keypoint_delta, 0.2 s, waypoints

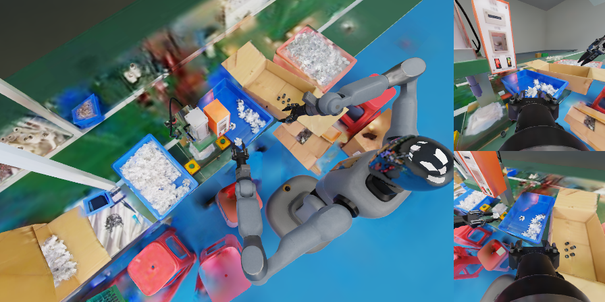R 297 1148 546, -54 82 18, 38 5 92, 67. L 65 1208 417, -9 35 93, 99 9 6, 40. Camera 1373, 0 96 29, 100 0 0

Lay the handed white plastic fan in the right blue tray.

R427498494519512496515512488 L514496539515500495529500507
